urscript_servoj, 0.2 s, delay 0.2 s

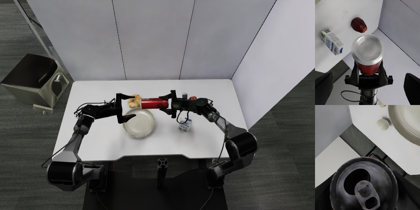R joints 21 88 -56 81 39 28, 324 -30 252, 37 82 -43, -72 -4 -70, 57. L joints -4 68 -48 -71 53 -36, 282 120 290, 43 -80 -42, 71 1 70, 84. Camera -200 16 1060, 54 -2 -84, -2 -100 2
servoj([0.3715, 1.5330, -0.9830, 1.4173, 0.6847, 0.4894]) # right
rq_move(110) # right
servoj([-0.0667, 1.1812, -0.8424, -1.2321, 0.9336, -0.6257]) # left
rq_move(40) # left

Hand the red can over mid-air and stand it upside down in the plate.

servoj([0.3812, 1.5199, -0.9673, 1.4453, 0.6897, 0.4884]) # right
rq_move(120) # right
servoj([-0.0656, 1.1813, -0.8263, -1.2395, 0.9346, -0.6271]) # left
rq_move(37) # left
